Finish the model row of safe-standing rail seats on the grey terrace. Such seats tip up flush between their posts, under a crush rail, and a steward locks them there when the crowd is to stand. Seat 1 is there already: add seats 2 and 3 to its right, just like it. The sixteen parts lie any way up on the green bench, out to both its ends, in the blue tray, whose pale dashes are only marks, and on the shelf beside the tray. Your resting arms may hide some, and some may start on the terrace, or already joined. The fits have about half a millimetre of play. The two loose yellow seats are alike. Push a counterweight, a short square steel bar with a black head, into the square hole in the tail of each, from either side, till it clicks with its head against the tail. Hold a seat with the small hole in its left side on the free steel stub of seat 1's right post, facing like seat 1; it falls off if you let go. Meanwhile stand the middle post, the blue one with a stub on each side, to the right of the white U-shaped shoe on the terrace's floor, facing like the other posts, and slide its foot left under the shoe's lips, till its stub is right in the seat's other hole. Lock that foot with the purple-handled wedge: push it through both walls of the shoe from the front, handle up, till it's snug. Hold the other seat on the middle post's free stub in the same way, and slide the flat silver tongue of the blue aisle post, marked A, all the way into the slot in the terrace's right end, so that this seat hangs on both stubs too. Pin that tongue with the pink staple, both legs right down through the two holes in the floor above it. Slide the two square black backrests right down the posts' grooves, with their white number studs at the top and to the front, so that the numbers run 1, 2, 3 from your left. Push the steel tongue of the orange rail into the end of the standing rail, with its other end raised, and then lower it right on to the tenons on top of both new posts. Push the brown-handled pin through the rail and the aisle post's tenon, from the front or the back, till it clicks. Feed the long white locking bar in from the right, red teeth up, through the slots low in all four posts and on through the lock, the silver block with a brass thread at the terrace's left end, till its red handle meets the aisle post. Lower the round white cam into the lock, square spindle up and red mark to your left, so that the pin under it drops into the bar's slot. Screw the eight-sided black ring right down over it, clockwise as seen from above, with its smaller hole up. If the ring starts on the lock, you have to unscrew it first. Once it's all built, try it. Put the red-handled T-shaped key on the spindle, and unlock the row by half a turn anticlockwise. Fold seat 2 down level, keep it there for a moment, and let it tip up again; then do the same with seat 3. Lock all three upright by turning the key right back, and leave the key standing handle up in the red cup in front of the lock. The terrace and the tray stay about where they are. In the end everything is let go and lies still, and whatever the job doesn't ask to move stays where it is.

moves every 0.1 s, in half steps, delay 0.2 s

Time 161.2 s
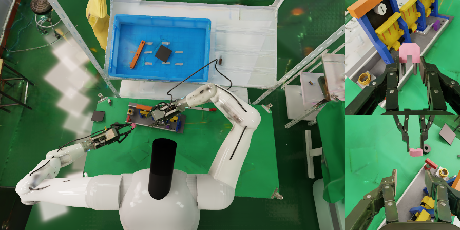C572 R465783326428567483458477588042e577698306 L446801325576543550545522413029e366716241

R462522496505494495500 L512492490505498495490
R484514500 L506494499
R494506497 L502496502
L499496504
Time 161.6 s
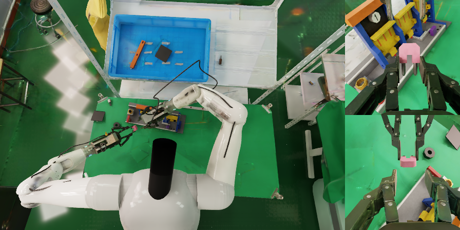C572 R457788325432571482453477585042e568698310 L448800322576538552545525414029e367716239

L499496504
L499496504
L499496504
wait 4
R489508494
R477516489500500502500
R483512489
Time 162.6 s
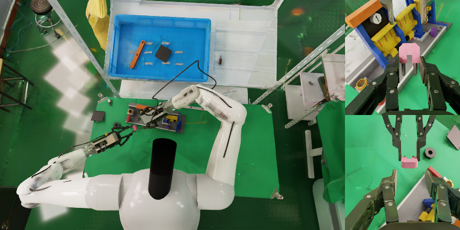C572 R457789325432571482453476585042e567699311 L447799323576538552546525415029e367717239

R487514492
R484516496
R483518491
R491510495
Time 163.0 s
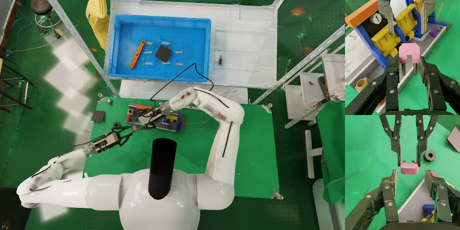C572 R453791324431570482453476585042e565700311 L447799323576538552546525415029e367717239

R492508497
R492510497
R490512497
R490512499
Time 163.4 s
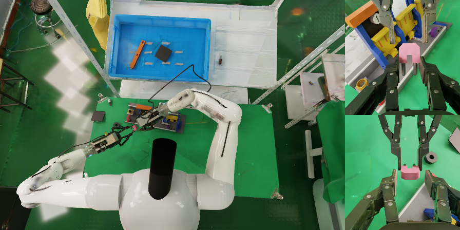C572 R451793323431570482453476585042e563702311 L447799323576538552546525415029e367717239

R490512497e496518499
R494508497e500516498
R498504498
hold
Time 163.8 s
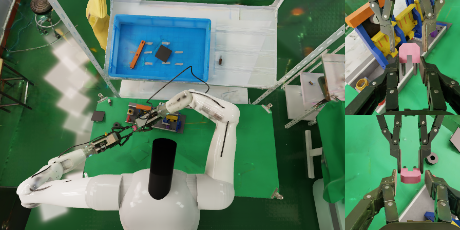C572 R449795322431571482453476585042e562704311 L447799323576538552546525415029e367717239

hold
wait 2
R500500500500500500460
R500500500500500500460
R500500500500500500470
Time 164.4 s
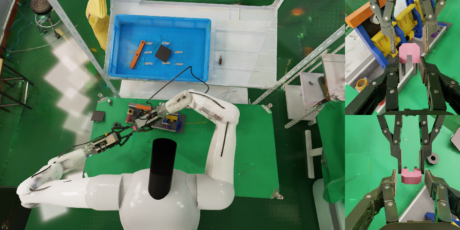C572 R449796322431570482453476585036e562705311 L448799323576538552546525415029e367717239

R500500500500500500471
R500500500500500500471
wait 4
L500500500500500500514
L500500500500500500513
L500500500500500500511
hold
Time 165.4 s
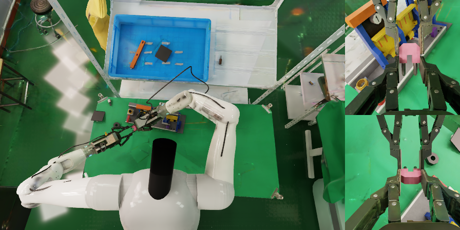C572 R449796322431571482453476585030e562705311 L447799323576538552546525415038e367717239

hold
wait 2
L495498495
L489496490
L480494487
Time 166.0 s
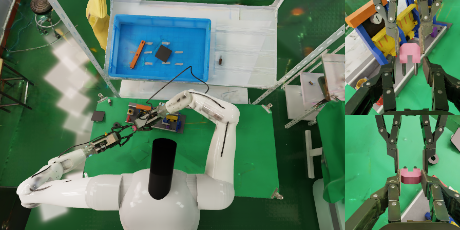C572 R449796322431571482453476585030e562705311 L448799323577538552546525415040e366716238

L478492487
L479494489
L489498492
L491498493
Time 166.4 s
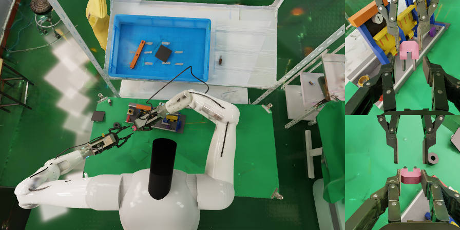C572 R449796322431571482453476585030e562705311 L444797320577538552546524415040e366714238

L489496492
L485496492
L485496492
L487496492
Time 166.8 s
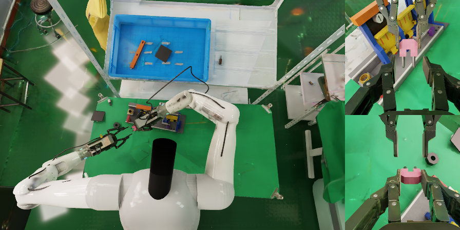C572 R449796322431571482453476585030e562705311 L442796319577538552546524415040e366713238

L491498495
L494502497
hold
hold
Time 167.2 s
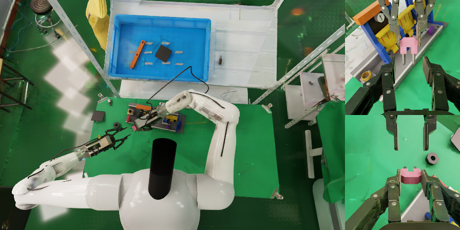C572 R449796322431571482453476585030e563705311 L441795318576538552546525415040e366712238

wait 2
R547494495505500509490 L499516494498502502500
R595488490507500519490 L500530490495502503500
R625490492505504519490 L500536488495502505500
R619482486503506519490 L500538488495500505500
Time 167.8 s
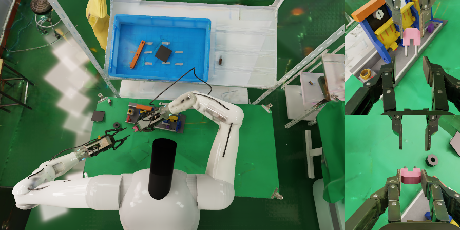C572 R458794321427566484454470583030e573707306 L440798317576539551545524414040e366713238

R618480483506508515490 L498538490495500505500
R620484484508508513490 L500540486495502505500
R618482483510508512490 L511536492
R618482479511510510490 L523530497
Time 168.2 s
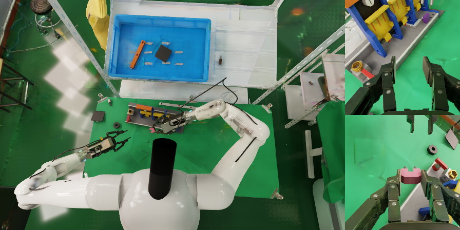C572 R479791318420559489460461583030e595712291 L440804315575543550544523413040e366715238

R615480475511510506490 L531526499
R616482471511510506490 L531526499498502500500
R614478469514510504490e549480392 L531526499
R614478467512512502490 L530526501
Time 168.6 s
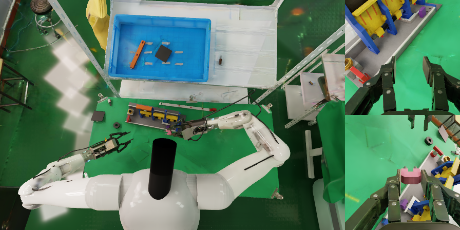C572 R505787313416554500467449580030e611710268 L444811314575545548543523413040e367720237

R613474464513510496490 L535524499500502498500
R613474464511512494490 L536520501
R611468472512510488490 L534520503500504498500
R613466477511508479490 L536520501
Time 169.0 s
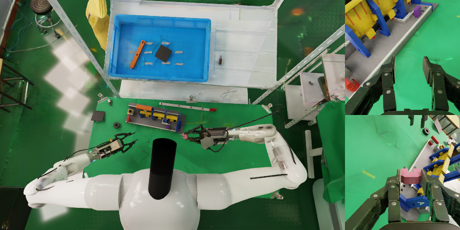C572 R525783306416554509471443577030e618704251 L450815314576544548542522412040e369724238

R598468496510496471490 L536520501
R583474511505490464490 L536520499500504500500
R544488531501482464490 L536518499
R510504538499474467490 L536518499502504500500
